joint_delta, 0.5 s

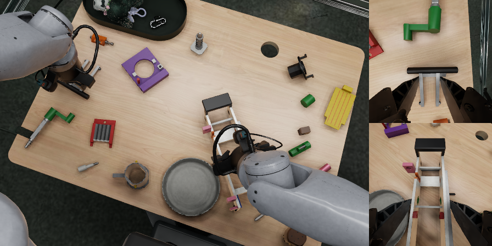R joints -44 -51 -12 -103 86 24 -43, 314 -27 53, 36 24 -90, 59 -81 2, 74. L joints 35 -36 12 -60 96 -44 7, 371 413 14, 0 0 -100, 21 98 0, 42. Camera 93 23 937, 27 9 -96, 33 -95 0

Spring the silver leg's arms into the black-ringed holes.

R499498500506501502505505 L502502500496499503497458
